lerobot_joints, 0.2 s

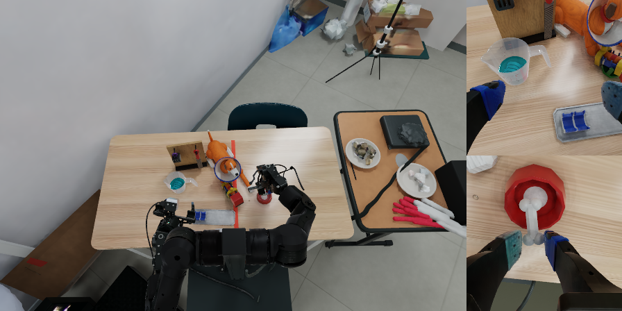R joints 44 23 -60 59 54 -16 -79, 297 -146 70, -10 -4 -99, 23 -97 2, 20. L joints 48 -20 -23 123 -26 -18 16, 223 216 202, 86 -18 -47, -21 -98 0, 88. Camera -122 -6 1276, 46 1 -89, -2 -100 -1
{"right_j1.pos": 44.3, "right_j2.pos": 23.5, "right_j3.pos": -59.9, "right_j4.pos": 58.9, "right_j5.pos": 53.9, "right_j6.pos": -16.1, "right_j7.pos": -79.3, "right_grip.pos": 21, "left_j1.pos": 48.3, "left_j2.pos": -20.1, "left_j3.pos": -23.0, "left_j4.pos": 123.0, "left_j5.pos": -26.4, "left_j6.pos": -18.2, "left_j7.pos": 16.5, "left_grip.pos": 94}

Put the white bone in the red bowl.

{"right_j1.pos": 45.0, "right_j2.pos": 19.4, "right_j3.pos": -61.0, "right_j4.pos": 51.4, "right_j5.pos": 53.0, "right_j6.pos": -16.1, "right_j7.pos": -78.1, "right_grip.pos": 0, "left_j1.pos": 48.3, "left_j2.pos": -20.1, "left_j3.pos": -23.0, "left_j4.pos": 123.0, "left_j5.pos": -26.4, "left_j6.pos": -18.2, "left_j7.pos": 16.5, "left_grip.pos": 94}
